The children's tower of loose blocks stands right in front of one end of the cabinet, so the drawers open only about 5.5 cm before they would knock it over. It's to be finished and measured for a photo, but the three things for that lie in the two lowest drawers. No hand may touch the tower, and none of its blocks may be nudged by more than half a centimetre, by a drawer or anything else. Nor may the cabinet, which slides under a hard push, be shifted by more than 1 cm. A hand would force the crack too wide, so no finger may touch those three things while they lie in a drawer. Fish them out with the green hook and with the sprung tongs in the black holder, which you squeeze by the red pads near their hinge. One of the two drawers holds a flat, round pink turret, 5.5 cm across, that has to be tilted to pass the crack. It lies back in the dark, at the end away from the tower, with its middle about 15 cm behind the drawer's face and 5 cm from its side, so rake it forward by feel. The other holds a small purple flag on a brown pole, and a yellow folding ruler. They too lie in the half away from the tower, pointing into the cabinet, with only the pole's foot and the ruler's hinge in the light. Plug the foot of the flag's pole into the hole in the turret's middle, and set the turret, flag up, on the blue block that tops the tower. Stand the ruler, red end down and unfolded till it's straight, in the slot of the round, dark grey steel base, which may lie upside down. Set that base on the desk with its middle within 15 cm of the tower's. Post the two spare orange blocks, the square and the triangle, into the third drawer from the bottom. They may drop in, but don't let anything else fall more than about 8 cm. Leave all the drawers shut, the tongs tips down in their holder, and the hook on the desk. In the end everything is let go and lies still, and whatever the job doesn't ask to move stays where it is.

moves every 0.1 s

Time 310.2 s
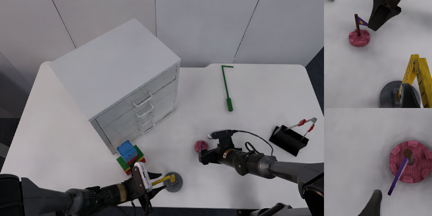C561 R547707319475587543596514526084 L501687287581549532536501407033

R496503506509487495500
R496504506509486495500
R497504505509486495500
R496504506510485495500
R495504506510485495500
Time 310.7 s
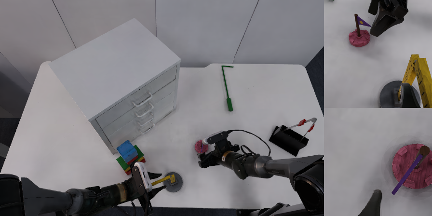C561 R546710320473584546590505543084 L501687287581549532536501407033

R496504506509487496500
R497501505506491498500
R499499504504495499500
R499498504503498500500
R499498503
